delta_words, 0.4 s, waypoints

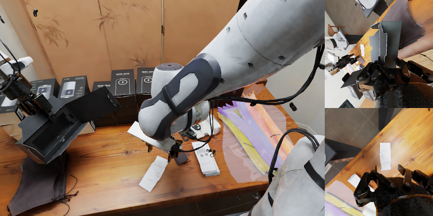R -7 637 405, -8 99 -14, -87 0 50, 77. L -377 521 465, 46 87 -19, -81 50 32, 54. Camera 720, 0 70 71, 100 0 0

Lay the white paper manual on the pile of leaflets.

R left 5 up 2 near 5 tipnear 1 cw 3 close 1 L close 40
